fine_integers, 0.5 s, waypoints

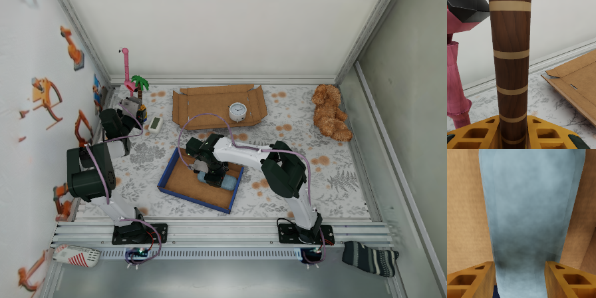R 206 17 48, 0 -8 -100, 95 -30 2, 37. L 474 341 164, 95 -26 -17, -29 -93 -23, 16. Camera -179 -1 946, 50 0 -87, 0 -100 0
20574,1698,4753,24809,18237,-715,3693,47437,34146,16382,23170,-5901,20068,1643

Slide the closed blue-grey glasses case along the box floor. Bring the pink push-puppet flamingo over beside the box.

16162,4948,5794,25259,18373,124,0,46409,31198,15754,23621,-8086,18434,0
